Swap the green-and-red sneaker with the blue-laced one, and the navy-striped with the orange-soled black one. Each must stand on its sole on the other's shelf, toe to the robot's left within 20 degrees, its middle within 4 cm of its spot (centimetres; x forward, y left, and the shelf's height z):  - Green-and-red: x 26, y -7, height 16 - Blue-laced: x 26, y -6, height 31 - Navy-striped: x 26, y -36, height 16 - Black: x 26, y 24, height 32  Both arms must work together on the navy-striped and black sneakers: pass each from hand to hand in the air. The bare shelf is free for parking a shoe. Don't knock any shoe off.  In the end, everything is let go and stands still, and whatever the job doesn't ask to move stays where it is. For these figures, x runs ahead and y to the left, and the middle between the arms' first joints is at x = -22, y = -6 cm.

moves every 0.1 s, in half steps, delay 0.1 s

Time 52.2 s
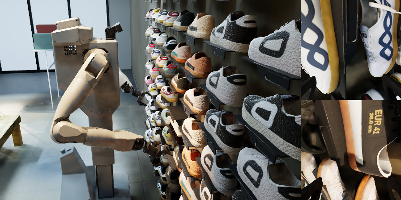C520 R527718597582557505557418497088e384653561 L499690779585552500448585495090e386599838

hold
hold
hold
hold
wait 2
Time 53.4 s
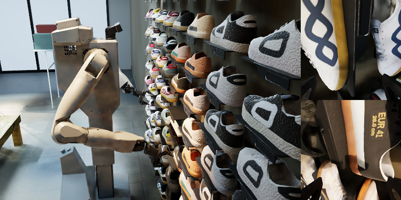C520 R529721598582557508557418498088e386654561 L503688784590544503456590496090e385602837

R536510503499494496500 L551484540502496472500
R527506506 L540488532501496478500
R528504500 L541502524501496490500
R528510502 L555504514501500492500
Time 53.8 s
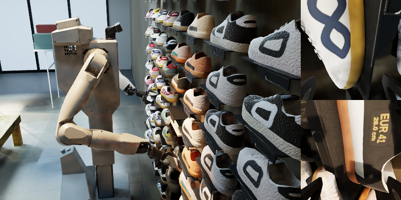C520 R534723599582556510556417499088e391656562 L510687790595532506468595496090e382611834

R526516504501500510500 L577504515499500492500
R524516501501502520500 L577510513
R520518503500502528500 L554506504497498508500
R516522502500500530500 L527510498497498520500
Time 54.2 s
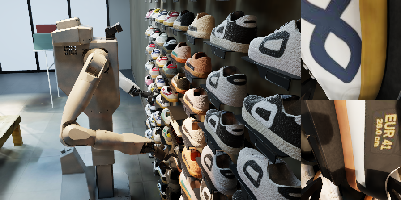C520 R538725600577562511563422499088e396658562 L522688793595530507470595496090e383621830

R508516499499500518500 L510508497496502526500
R505508497499500506500 L506514499496502528500
R477506491 L510512501498500530500
R456504486 L508514499498500530500
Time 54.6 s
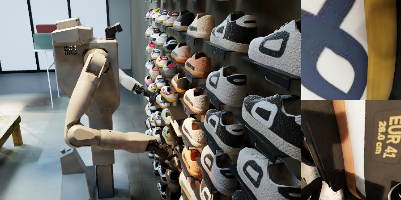C520 R540727600571570511570429500088e401658560 L524691792588546506454588493090e386621831

R434510481 L502512498497500518500
R430514478 L500504500499502506500
R430516478499502506500 L477502489
R430518478499502506500 L454502479
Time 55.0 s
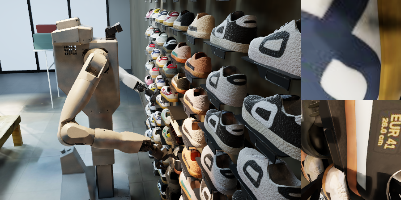C520 R531725597572568512569427499089e394654558 L525692792583555506445583492090e389620832

R428518478499502506500 L436508471
R424520477499502508500 L428514467
R436520483499500508500e464468485 L424520467497502508500
R449520487499500508500 L422522465497502508500e481468507
